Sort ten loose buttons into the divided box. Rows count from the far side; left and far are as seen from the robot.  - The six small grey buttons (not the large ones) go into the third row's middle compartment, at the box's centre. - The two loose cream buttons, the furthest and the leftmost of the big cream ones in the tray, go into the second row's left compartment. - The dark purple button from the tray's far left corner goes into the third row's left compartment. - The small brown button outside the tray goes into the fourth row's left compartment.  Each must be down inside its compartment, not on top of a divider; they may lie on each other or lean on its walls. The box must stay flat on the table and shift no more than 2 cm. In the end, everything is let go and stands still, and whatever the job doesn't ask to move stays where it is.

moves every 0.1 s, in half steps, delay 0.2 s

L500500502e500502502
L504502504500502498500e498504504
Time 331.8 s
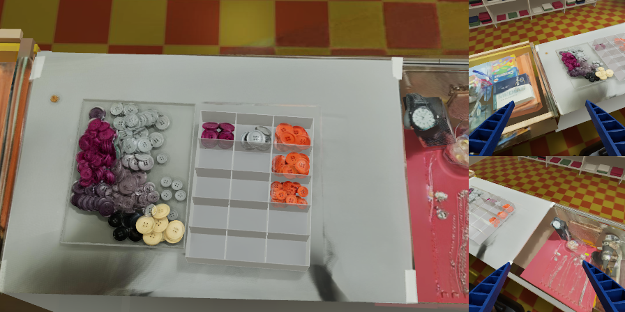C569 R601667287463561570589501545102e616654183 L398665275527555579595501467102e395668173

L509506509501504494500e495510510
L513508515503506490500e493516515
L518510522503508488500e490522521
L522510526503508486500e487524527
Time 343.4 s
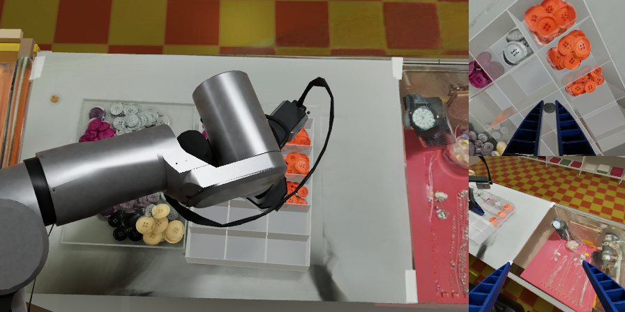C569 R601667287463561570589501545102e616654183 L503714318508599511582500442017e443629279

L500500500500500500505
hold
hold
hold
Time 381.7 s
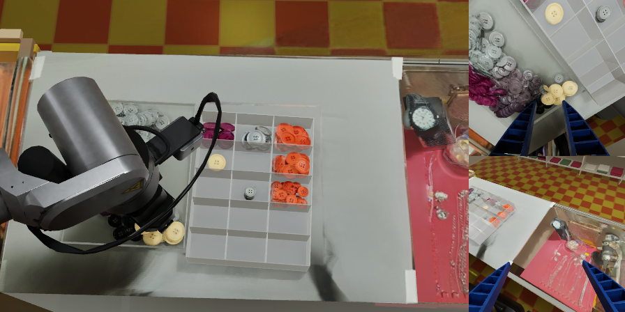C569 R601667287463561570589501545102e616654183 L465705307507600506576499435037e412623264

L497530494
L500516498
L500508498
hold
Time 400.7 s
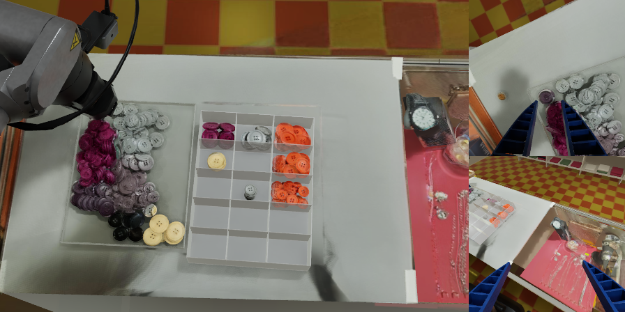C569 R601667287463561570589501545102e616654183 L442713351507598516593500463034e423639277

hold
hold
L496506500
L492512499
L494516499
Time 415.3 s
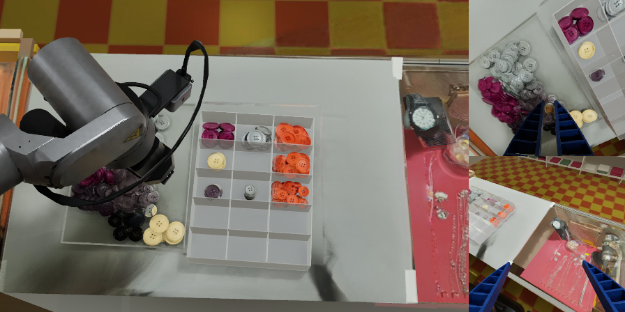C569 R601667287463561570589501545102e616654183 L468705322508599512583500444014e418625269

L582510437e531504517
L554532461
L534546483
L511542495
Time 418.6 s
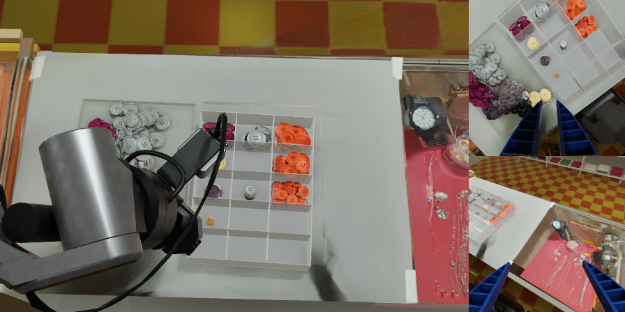C569 R601667287463561570589501545102e616654183 L479692302520595524577500436020e407623259

hold
hold
hold
hold
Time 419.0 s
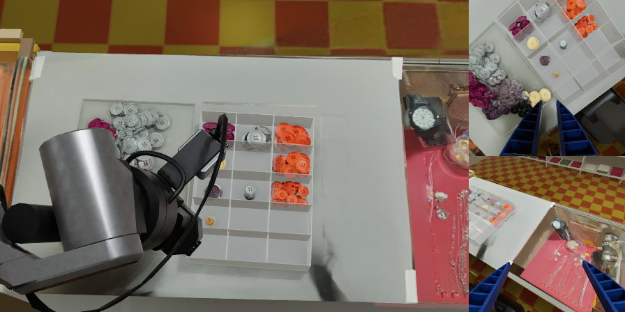C569 R601667287463561570589501545102e616654183 L479692302519595524577500436020e407623259

hold
hold
hold
hold
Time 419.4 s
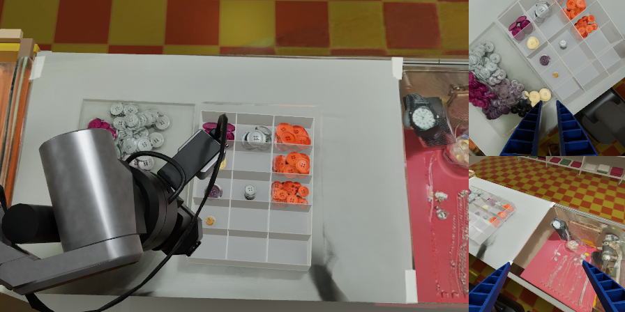C569 R601667287463561570589501545102e616654183 L479692302520595524577500436020e407623259

hold
hold
hold
hold
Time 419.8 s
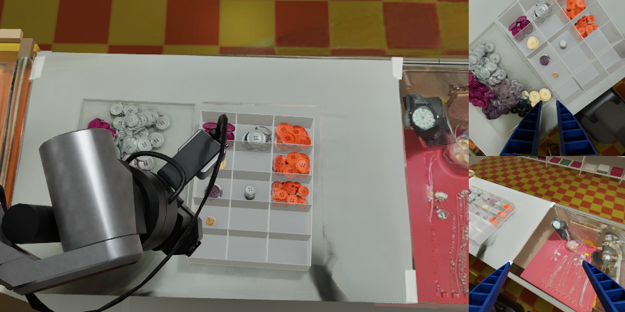C569 R601667287463561570589501545102e616654183 L479692302520595524577500436020e407623259

done
